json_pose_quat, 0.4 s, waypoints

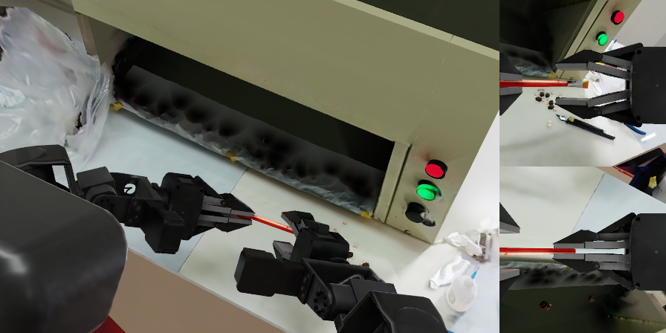R 427 -46 114, 51 64 -58, 70 8 71, 37. L 425 30 107, 52 -74 -44, -71 -8 -70, 7. Camera 6 -209 956, 49 26 -83, 47 -88 0
{"right": {"position": [0.427, -0.046, 0.114], "rotation": [0.034, 0.501, 0.733, 0.460], "gripper": 0.037}, "left": {"position": [0.425, 0.030, 0.107], "rotation": [0.017, 0.509, -0.678, 0.530], "gripper": 0.007}}

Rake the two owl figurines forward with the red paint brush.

{"right": {"position": [0.420, -0.054, 0.121]}, "left": {"gripper": 0.000}}
